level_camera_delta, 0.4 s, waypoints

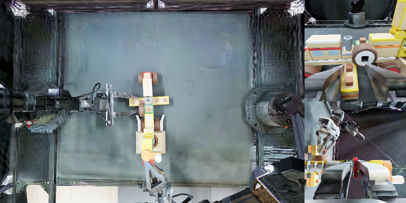R -20 507 -170, -52 -2 86, 0 -100 -2, 6. L -80 633 15, 97 23 -1, -1 1 -100, 38. Camera 700, -2 100 4, 100 2 0

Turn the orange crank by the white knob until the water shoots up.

R501500503500501501494 L534409497489497499498
